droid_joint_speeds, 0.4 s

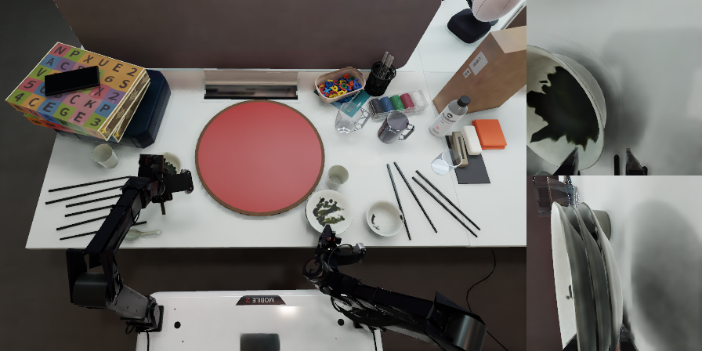R joints 57 66 7 15 59 128, 234 -208 66, 91 -15 -40, -39 4 -92, 18. L joints -4 95 61 -30 -6 78, 385 294 71, 42 8 -90, -89 -15 -43, 26. Camera 3 1 1024, 39 -2 -92, -2 -100 1

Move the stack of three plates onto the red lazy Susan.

[-0.01, 0.01, -0.01, 0.03, -0.01, -0.02, 1.00, 0.00, 0.00, 0.00, 0.00, 0.00, 0.00, 0.70]
